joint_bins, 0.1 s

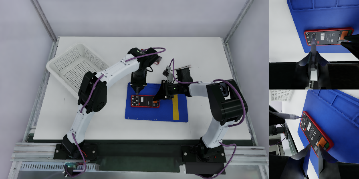R joints 16 104 46 2 -49 16, 288 -87 35, 15 82 -55, 33 -56 -76, 23. L joints -43 129 118 -76 -5 -38, 305 14 93, 8 2 -100, -8 -100 -3, 14. Camera -157 15 946, 48 1 -88, 2 -100 -1

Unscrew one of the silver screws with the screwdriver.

128 128 128 128 128 128 65 129 127 127 125 127 96 0
